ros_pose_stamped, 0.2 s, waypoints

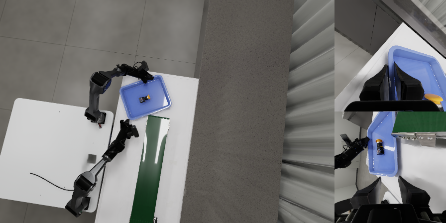R 221 277 92, 5 72 -69, 33 -66 -67, 39. L 311 622 29, 79 7 -61, 42 -79 44, 12. Camera 495 171 1487, -3 15 -99, 99 15 0
right_pose: {position: {x: 0.2213, y: 0.2772, z: 0.0922}, orientation: {x: -0.908, y: -0.144, z: -0.088, w: 0.384}}
right_gripper: {position: 0.0392}
left_pose: {position: {x: 0.3107, y: 0.6221, z: 0.0294}, orientation: {x: 0.846, y: 0.302, z: 0.425, w: 0.111}}
left_gripper: {position: 0.0125}

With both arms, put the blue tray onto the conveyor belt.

right_pose: {position: {x: 0.2432, y: 0.2861, z: 0.0718}, orientation: {x: -0.908, y: -0.157, z: -0.083, w: 0.379}}
right_gripper: {position: 0.0369}
left_pose: {position: {x: 0.3091, y: 0.6160, z: 0.0198}, orientation: {x: 0.852, y: 0.297, z: 0.416, w: 0.116}}
left_gripper: {position: 0.0000}
